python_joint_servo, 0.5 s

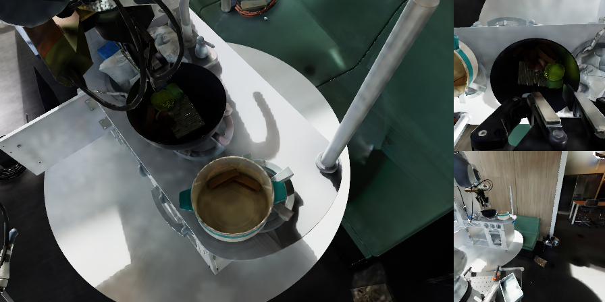R joints -11 21 30 -78 -15 102 33, 673 134 388, 10 -3 -99, 25 97 0, 40. Camera 487 -178 805, 34 30 -89, 64 -77 -1
arm.servo_j([-0.200, 0.372, 0.527, -1.367, -0.256, 1.785, 0.577])
arm.gripper.move(0.040)

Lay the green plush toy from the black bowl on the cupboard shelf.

arm.servo_j([-0.183, 0.467, 0.514, -1.227, -0.282, 1.728, 0.521])
